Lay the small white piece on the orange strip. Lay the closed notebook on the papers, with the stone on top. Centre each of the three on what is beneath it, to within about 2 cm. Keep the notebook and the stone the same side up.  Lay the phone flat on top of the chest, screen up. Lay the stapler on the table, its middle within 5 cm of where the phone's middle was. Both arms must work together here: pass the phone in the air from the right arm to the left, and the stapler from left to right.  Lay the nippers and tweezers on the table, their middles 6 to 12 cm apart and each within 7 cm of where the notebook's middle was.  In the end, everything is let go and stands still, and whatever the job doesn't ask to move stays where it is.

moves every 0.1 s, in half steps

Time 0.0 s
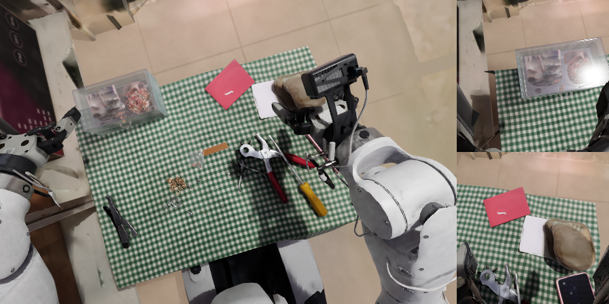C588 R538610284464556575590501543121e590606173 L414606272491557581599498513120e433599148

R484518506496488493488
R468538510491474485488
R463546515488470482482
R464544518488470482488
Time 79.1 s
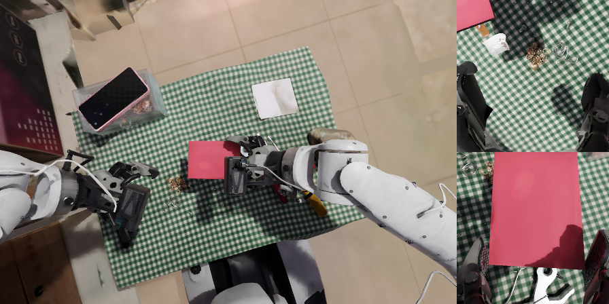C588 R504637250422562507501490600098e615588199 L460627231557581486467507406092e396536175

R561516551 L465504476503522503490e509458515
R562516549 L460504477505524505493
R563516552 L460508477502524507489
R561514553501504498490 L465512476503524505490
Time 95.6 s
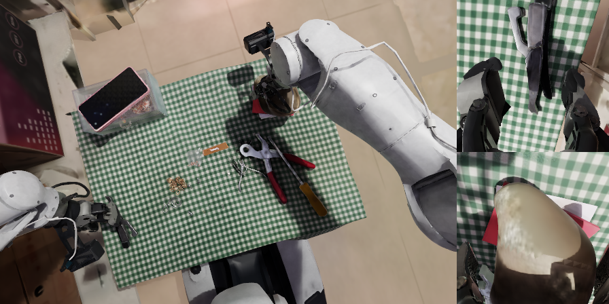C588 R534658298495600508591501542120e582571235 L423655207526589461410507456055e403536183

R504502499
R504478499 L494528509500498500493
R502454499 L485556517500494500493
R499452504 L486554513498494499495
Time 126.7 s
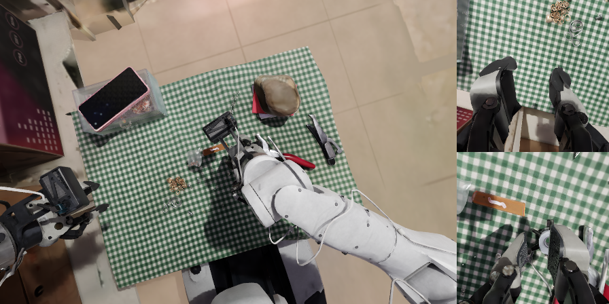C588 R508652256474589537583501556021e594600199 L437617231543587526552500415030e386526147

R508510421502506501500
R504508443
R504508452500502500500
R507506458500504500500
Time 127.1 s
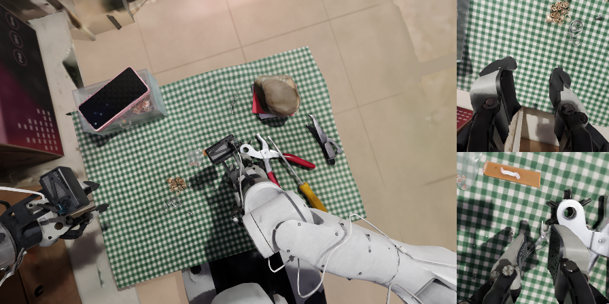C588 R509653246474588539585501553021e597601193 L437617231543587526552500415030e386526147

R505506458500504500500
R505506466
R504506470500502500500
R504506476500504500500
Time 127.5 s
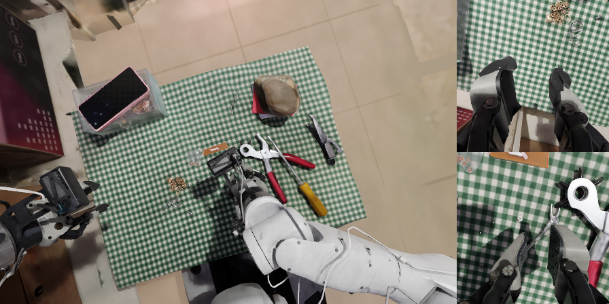C588 R509654240475588540586501551021e598602189 L437617231543587526552500415030e386526147

R503504480
R503504482e494510469
R503504482501502498500e491510463
R504506478
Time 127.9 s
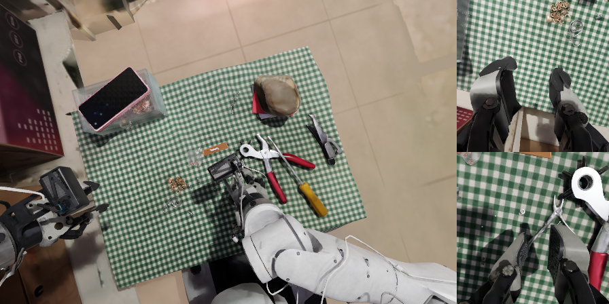C588 R510654237476588541587500550021e597603184 L437617231543587526552500415030e386526147

R502504484
R502502492
R502502494e497504487
R503502497e497504487
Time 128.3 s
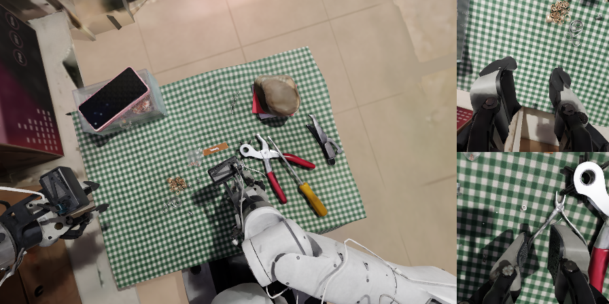C588 R510654235476588541587500550021e597603183 L437617231543587526552500415030e386526147

R501502496
hold
hold
R502508499498516499500
R503516497496532499500
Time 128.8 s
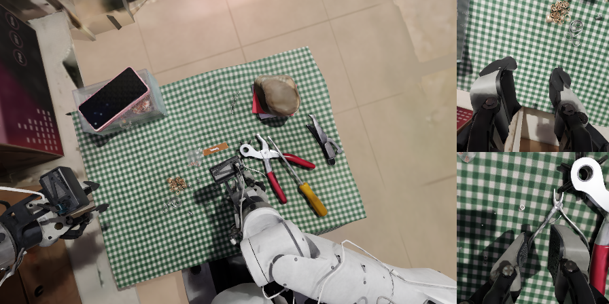C588 R510655235480588542591501542021e595604180 L437617231543587526552500415030e386526147

R502522492492538500500
R502522492492538500500e438520436
R503522495494538498500e430518426
R504526486490540499500
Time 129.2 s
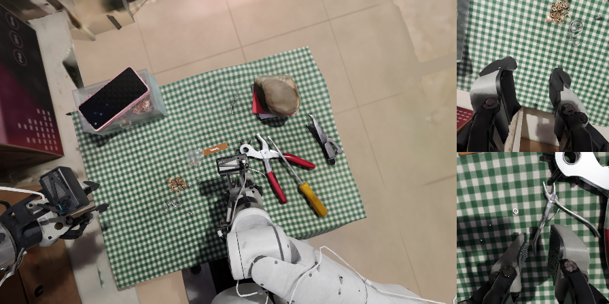C588 R511658235492590542599501516021e583607171 L437617231543587526552500415030e386526147

R505526489490540499500
R503522495494540500500e422500436
R503524490492538500500e404492417
R504526486490538499500
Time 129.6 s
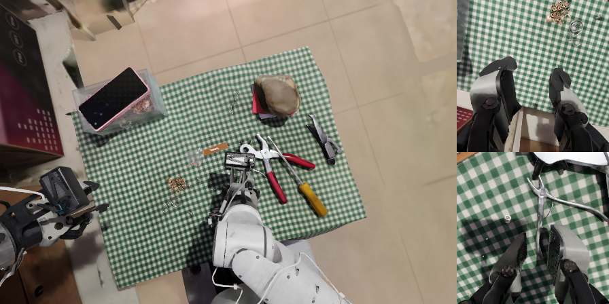C588 R511662234503592539599501488021e570607160 L437617231543587526552500415030e386526147

R503518488494524498500
R502514494498508499500e476494481
R503516497
R503518497
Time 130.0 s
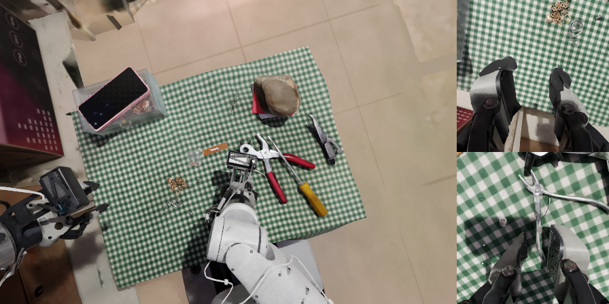C588 R511665233506592538598501482021e564606156 L437617231543587526552500415030e386526147

R503512497
R502510499
R502512499
R502510499
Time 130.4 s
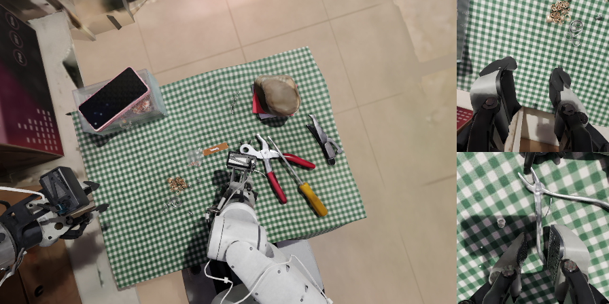C588 R511666233506592538598501482021e564606156 L437617231543587526552500415030e386526147

R504504499
R504504499
R504504499
R504504499
R504506499
R502504499
R503504497
R503504497
R503504497
R503504497
R503504497
R503504497
R503504497498500499479
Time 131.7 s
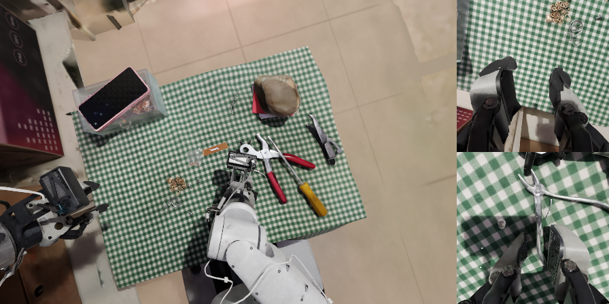C588 R511666234506592538598501482021e564606156 L437617231543587526552500415030e386526147

R503504497498500499479
R501504496498500499489
R501502498498500499495
R501502498498500499495
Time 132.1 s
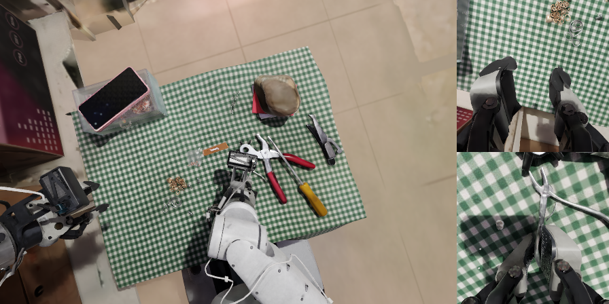C588 R512667234506592538598501482006e564606156 L437617231543587526552500415030e386526147

R501502498500500500495
R505490497504500499495
R507476498509498498495
R500458508515490498495e507496479
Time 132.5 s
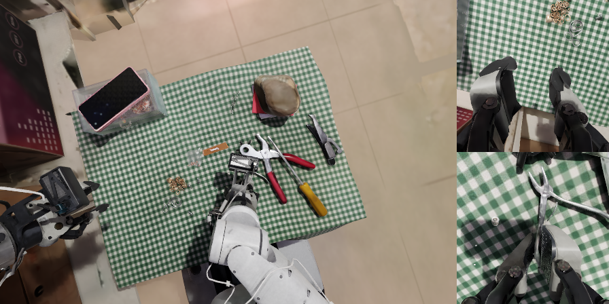C588 R513665233507591541599500483006e565606155 L437617231543587526552500415030e386526147

R491448518519486499495e508496486
R484444523520484501495
R481442526521482499495
R487462517515488500495
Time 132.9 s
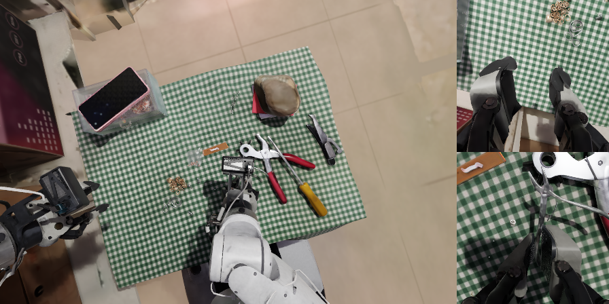C588 R511656236503586552600500494006e567606153 L437617231543587526552500415030e386526147

R492482508506496502495
R497492505
R497492505
R497492505
R497492505
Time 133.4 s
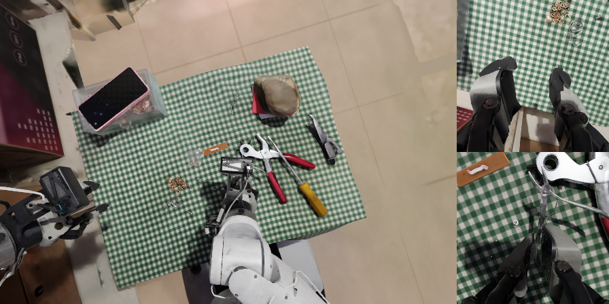C588 R510655237502585552600501495006e568606153 L437617231543587526552500415030e386526147

R497494505
R499494504
R499496502
hold
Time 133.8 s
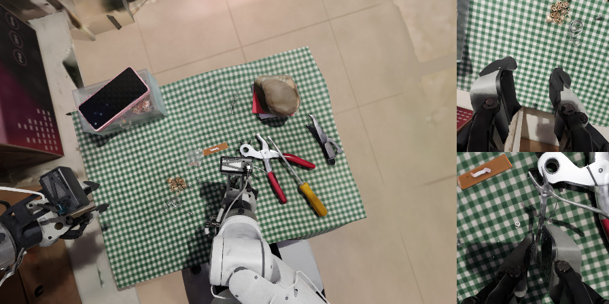C588 R510654237502585553600501495006e567606154 L437617231543587526552500415030e386526147

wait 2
R491502529497486497495
R481502557495472497495
R489500557496478499495e476504529
R491500558496478499495e474502528
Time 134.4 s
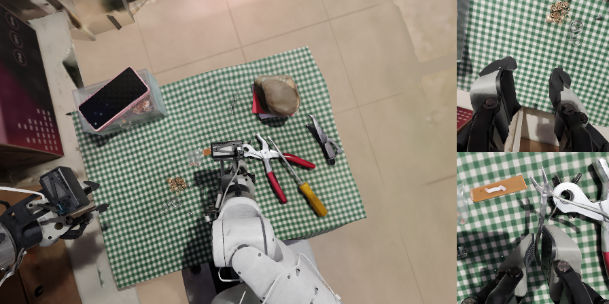C588 R507654246494586550599499512006e566607161 L437617231543587526552500415030e386526147

R482504559494474498495
R488502555497480497495
R489500557497478497495
R482504561492470498495
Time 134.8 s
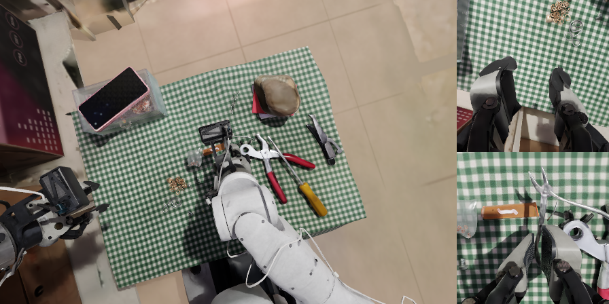C588 R503655256486588545595499531006e563608171 L437617231543587526552500415030e386526147

R491500558497480497495
R491498560497480497495
R481504563494470498495
R491498560496478499495
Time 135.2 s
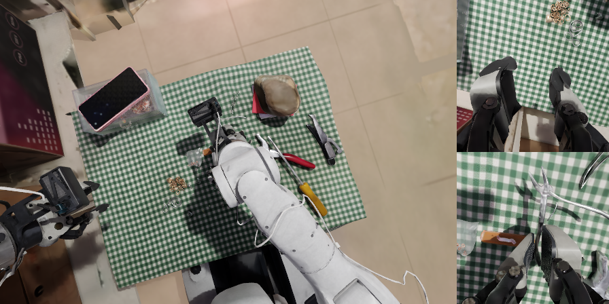C588 R499656267480590539588499548006e562606184 L437617231543587526552500415030e386526147

R491498560497480497495
R483502564495472497495
R490500555497478497495
R489500559496480499495
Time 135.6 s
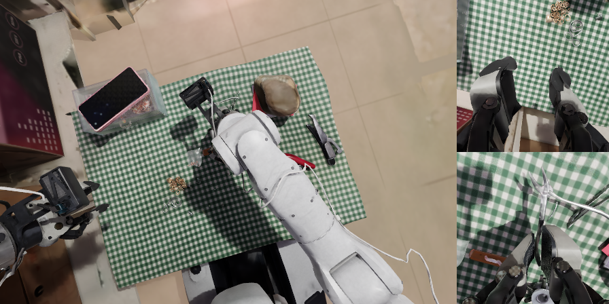C588 R497656277476591533579499561006e560603195 L437617231543587526552500415030e386526147

R481506563494474498495
R487502565496478499495
R490512553498490499495
R493524544498496499495
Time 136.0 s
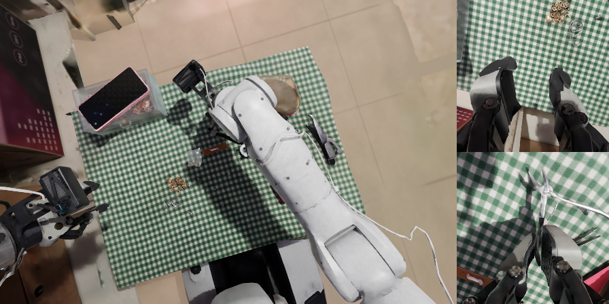C588 R494659289472592526569500572006e556596209 L437617231543587526552500415030e386526147

R491526533
R491518527498498499495
R493516521
R494512517
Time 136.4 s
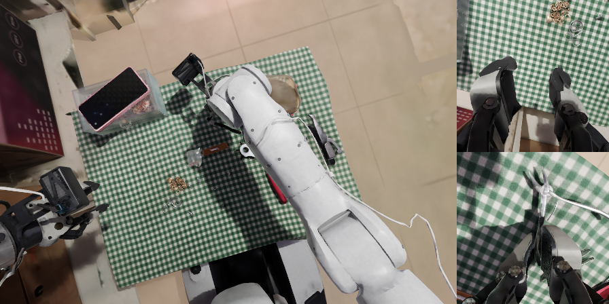C588 R492663294472593525568501573006e553591214 L437617231543587526552500415030e386526147

R495508511500498500495
R497508505
R498510501
R498514499
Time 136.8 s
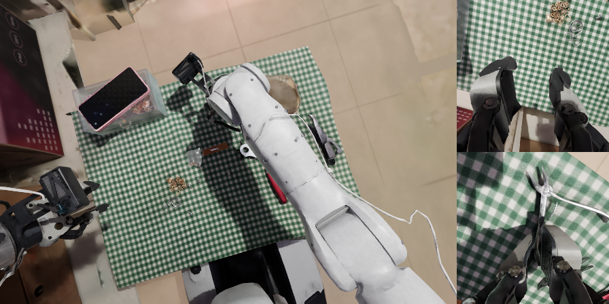C588 R492665295472593525568501573006e552590216 L437617231543587526552500415030e386526147

R498510499
R500508500
R498506499
R498504499
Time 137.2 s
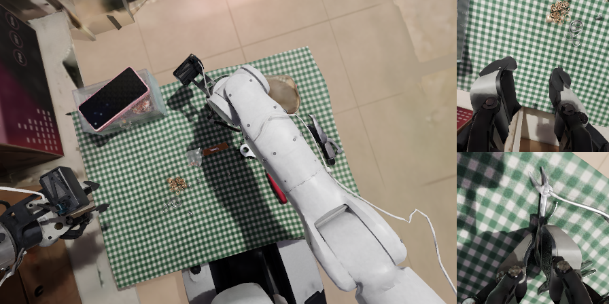C588 R492667295472593525568501574006e551589216 L437617231543587526552500415030e386526147

hold
hold
hold
R498502499500500500514
R500502500500500500511
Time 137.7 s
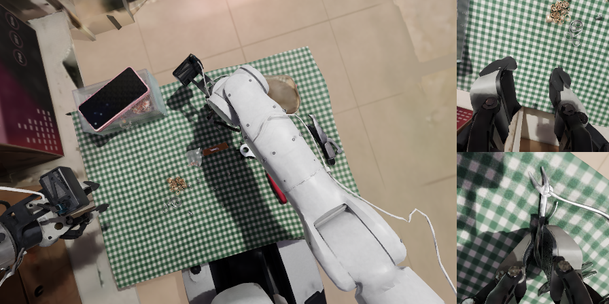C588 R492667295472593525568501574012e551589216 L437617231543587526552500415030e386526147

R500500500500500500508
hold
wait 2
R502466499
R502432499501500502500
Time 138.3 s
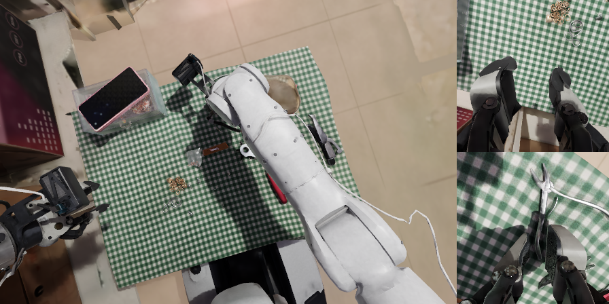C588 R492663294472593525567500574016e553591214 L437617231543587526552500415030e386526147

R500410500514500516516
R505410495523500524515
R514420485524500527524
R514422485523500529516
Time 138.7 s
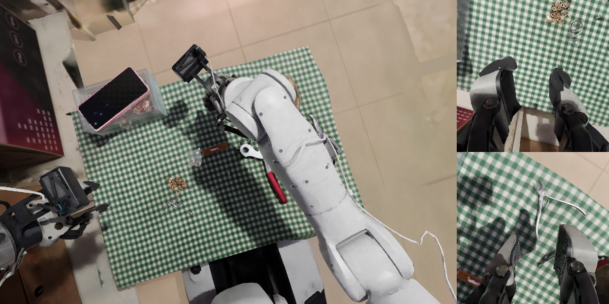C588 R493645294458582538567500574040e562599205 L437617231543587526552500415030e386526147

R514422487525500529524
R515420489525502529516
R511454490514502516510
R505488495
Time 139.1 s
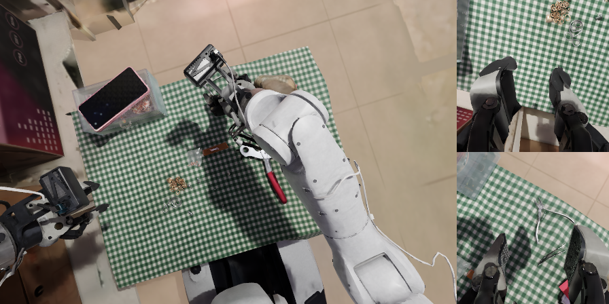C588 R495633292447569548568500574059e569604197 L437617231543587526552500415030e386526147

hold
Re509498504
Re509498504
hold
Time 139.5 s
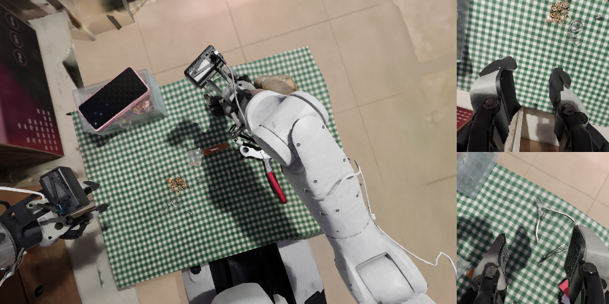C588 R495633292447570548568500574060e570604197 L437617231543587526552500415030e386526147

hold
hold
hold
hold
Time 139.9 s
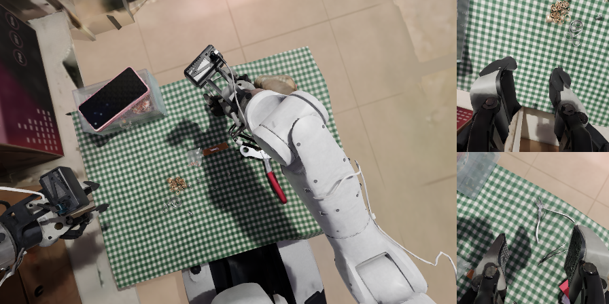C588 R495633292447569548568500574060e570604197 L437617231543587526552500415030e386526147

hold
hold
hold
hold
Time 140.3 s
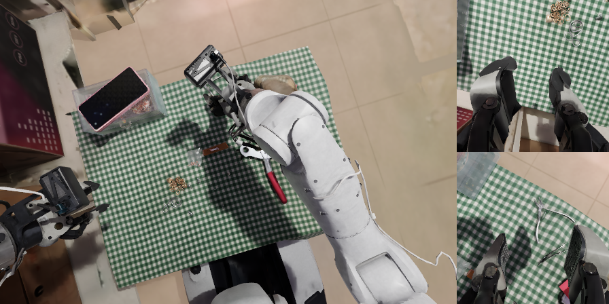C588 R495633292447570548568500574060e570604197 L437617231543587526552500415030e386526147

hold
hold
hold
hold
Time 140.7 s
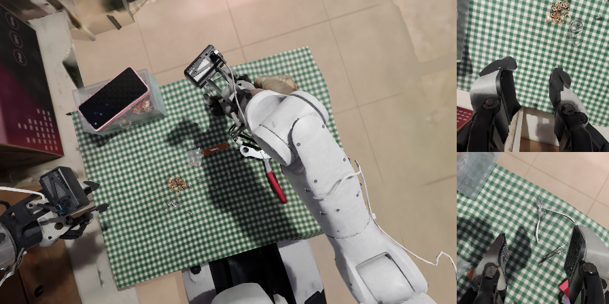C588 R495633292447570548568500574060e570604197 L437617231543587526552500415030e386526147

done
